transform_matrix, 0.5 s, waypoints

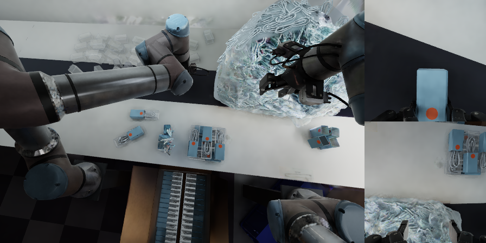R 375 -251 256, 11 14 -98, -1 99 14, 62. L 524 81 64, 0 1 -100, -32 95 1, 42. Camera 84 -8 754, 30 9 -95, 12 -99 -6
right matrix: -0.994 -0.005 0.112 0.375 0.010 0.990 0.139 -0.251 -0.112 0.139 -0.984 0.256; gripper: 0.062
left matrix: -0.947 -0.321 -0.001 0.524 -0.321 0.947 0.005 0.081 -0.001 0.006 -1.000 0.064; gripper: 0.042

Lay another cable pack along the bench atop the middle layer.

right matrix: -0.994 -0.006 0.113 0.375 0.010 0.990 0.139 -0.251 -0.112 0.139 -0.984 0.256; gripper: 0.063
left matrix: -0.972 0.237 0.002 0.431 0.237 0.972 -0.001 0.016 -0.002 0.000 -1.000 0.088; gripper: 0.029
